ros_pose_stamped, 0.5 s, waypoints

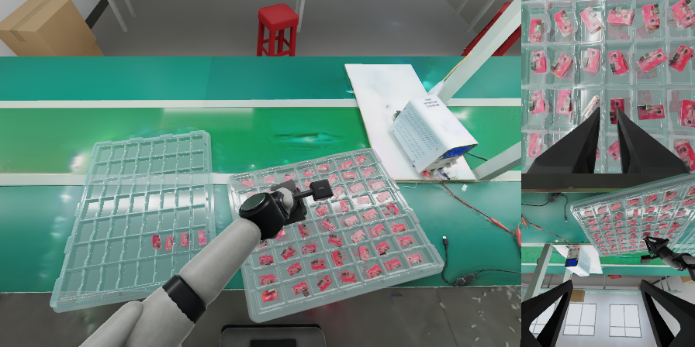R 280 -248 354, 58 -2 -81, 1 100 -2, 89. L 539 -45 53, 17 -47 -87, -98 -21 -8, 21. Camera 333 64 615, 49 -1 -87, 0 -100 1
right_pose: {position: {x: 0.2798, y: -0.2481, z: 0.3543}, orientation: {x: 0.000, y: 0.952, z: -0.013, w: 0.305}}
right_gripper: {position: 0.0889}
left_pose: {position: {x: 0.5393, y: -0.0449, z: 0.0530}, orientation: {x: 0.745, y: -0.616, z: 0.222, w: 0.132}}
left_gripper: {position: 0.0206}

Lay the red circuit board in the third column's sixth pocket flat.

left_pose: {position: {x: 0.5582, y: -0.0174, z: 0.0729}, orientation: {x: 0.525, y: -0.799, z: 0.290, w: 0.049}}
left_gripper: {position: 0.0219}
